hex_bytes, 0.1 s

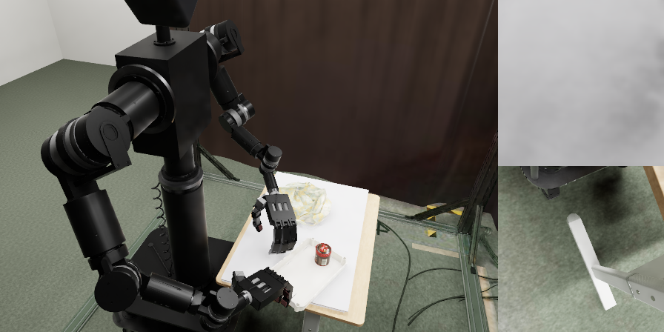R 20 1191 876, -25 49 84, 86 50 -4, 88, tips -31 89 162, 4 181 203, -2 204 178, 1 226 150. L 72 1175 1188, -72 36 -60, -67 -60 44, 88, tips -28 -96 160, 1 -189 194, -4 -211 167, -7 -226 135. Base. Camera 1244, 0 56 83, 100 0 0

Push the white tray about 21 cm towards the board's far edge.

80280B7F78008008004048008008008008008008008008008008008008077F87F9800800800470800800800800800800800800800800800800800800800
